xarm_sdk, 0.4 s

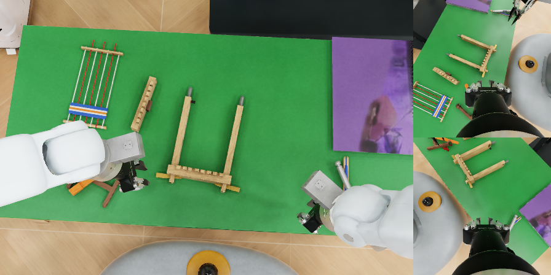R 337 -203 305, 13 16 -98, 80 -60 1, 28. L 378 149 332, 7 -28 -96, -95 -31 2, 30. Camera 172 -2 1461, 26 2 -97, 9 -100 0
right.set_servo_cartesian([337.1, -202.8, 305.1, 179.5, -11.7, 53.6])
right.set_gripper_position(238)
left.set_servo_cartesian([378.4, 148.7, 332.2, 178.5, -17.0, -71.7])
left.set_gripper_position(247)

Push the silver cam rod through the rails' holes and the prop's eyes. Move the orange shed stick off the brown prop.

right.set_servo_cartesian([306.6, -315.9, 303.1, 179.9, -12.5, 33.3])
right.set_gripper_position(247)
left.set_servo_cartesian([362.1, 262.0, 323.4, 179.7, 0.0, -52.6])
left.set_gripper_position(255)
